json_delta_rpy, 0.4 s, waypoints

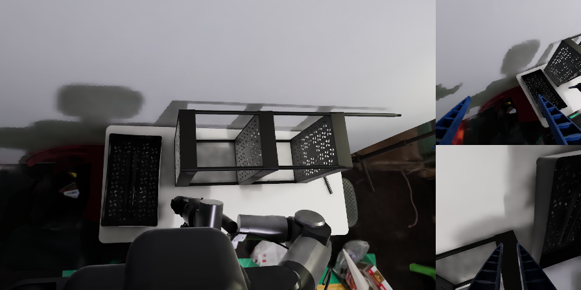R 253 -75 94, 32 19 -93, 13 96 24, 21. L 243 420 545, 77 -30 -56, -37 -93 -2, 101. Camera 147 1 1196, 26 -18 -95, -3 -98 18

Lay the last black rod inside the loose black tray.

{"right": {"position": {"x": -19.1, "y": -167.4, "z": -9.7}, "rotation": {"roll": -8.0, "pitch": 3.9, "yaw": -4.0}, "grip": 0.28}}
